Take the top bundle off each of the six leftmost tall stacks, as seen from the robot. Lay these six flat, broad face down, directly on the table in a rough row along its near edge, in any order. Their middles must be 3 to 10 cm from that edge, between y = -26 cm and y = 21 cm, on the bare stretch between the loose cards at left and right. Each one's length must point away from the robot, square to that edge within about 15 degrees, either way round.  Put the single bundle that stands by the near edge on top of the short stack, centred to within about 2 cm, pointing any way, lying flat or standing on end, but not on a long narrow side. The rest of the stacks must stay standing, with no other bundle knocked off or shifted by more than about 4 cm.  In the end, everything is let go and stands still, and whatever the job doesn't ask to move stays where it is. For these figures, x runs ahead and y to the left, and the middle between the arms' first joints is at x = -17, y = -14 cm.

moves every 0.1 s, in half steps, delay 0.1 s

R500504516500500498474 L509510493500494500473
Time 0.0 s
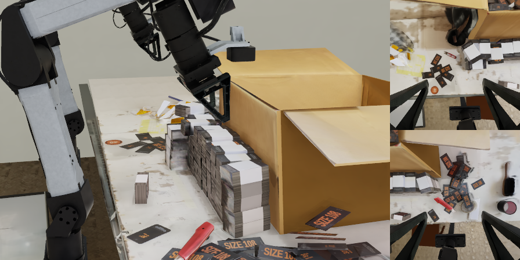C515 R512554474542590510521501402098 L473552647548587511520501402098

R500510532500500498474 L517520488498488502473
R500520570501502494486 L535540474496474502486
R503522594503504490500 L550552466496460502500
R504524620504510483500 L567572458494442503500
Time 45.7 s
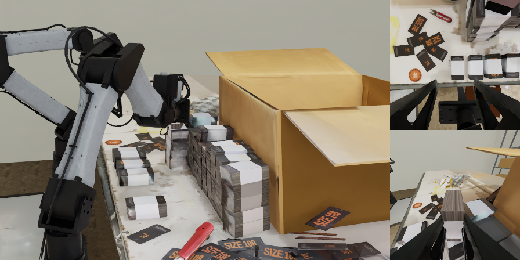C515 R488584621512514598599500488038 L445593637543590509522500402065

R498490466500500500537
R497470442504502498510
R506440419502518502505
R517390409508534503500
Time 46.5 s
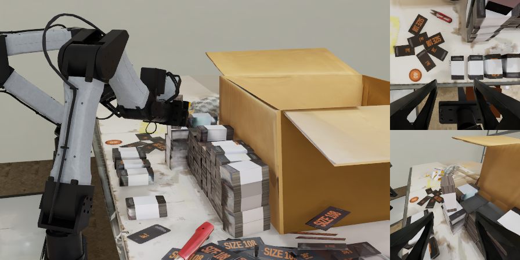C515 R487584605533530590593505464075 L445593637543590509522500402065

R561446456483582522500
R564438450484584520500
R562442446484586520500
R558464443482586520500
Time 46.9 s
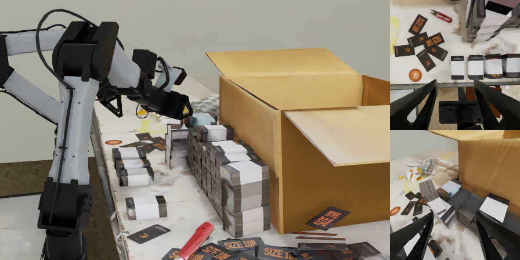C515 R493578603558544569574509433075 L445593637543590509522500402065

R553498441477584523500
R549522436471584524500
R546532434471578524500
R546532432472574519500
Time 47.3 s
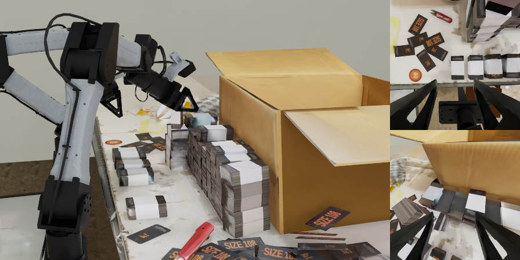C515 R499580601571558539544507410075 L445593637543590509522500402065

R549538436479558513500
R554542443485544506500
R557542451490528501500
R565528470498520496500
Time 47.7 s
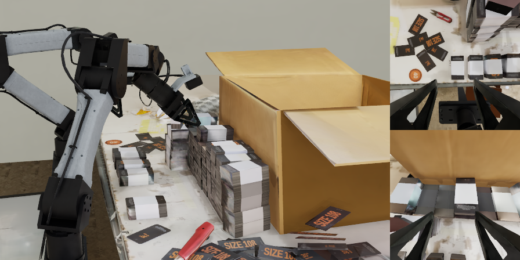C515 R503592596572567517524498403075 L445593637543590509522500402065

R563514484503514494500
R565524488503512494500
R565524488503512494500
R563522488505512493500
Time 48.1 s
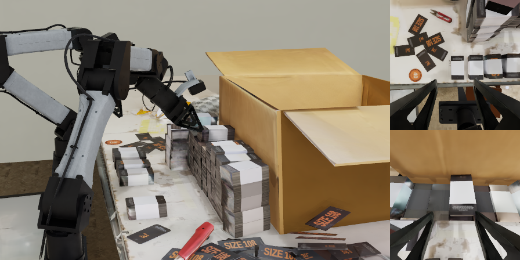C515 R504592596573566516523498403075 L445593637543590509522500402065

R563522488505510495500
R563522488506510497500
R563522488504510500500
R563522488504510502500
